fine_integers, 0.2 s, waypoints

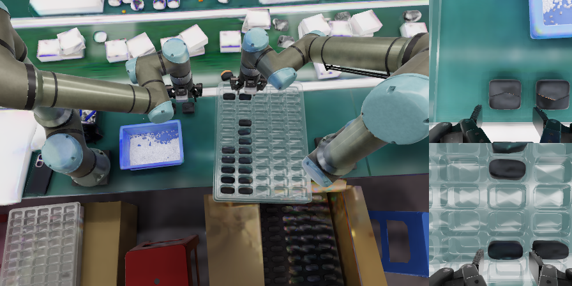R 261 -148 69, 0 1 -100, 9 100 1, 59. L 253 97 55, 0 1 -100, 0 100 1, 67. Camera -270 -2 1022, 32 0 -95, -6 -100 -1
26142,-14784,6944,-1345,-31372,-82,5932,25329,9658,5475,-67,-31373,-92,6725

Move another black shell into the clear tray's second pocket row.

14240,-13648,6124,-2130,-31308,-57,5955,25307,9637,5430,-87,-31357,-91,6748
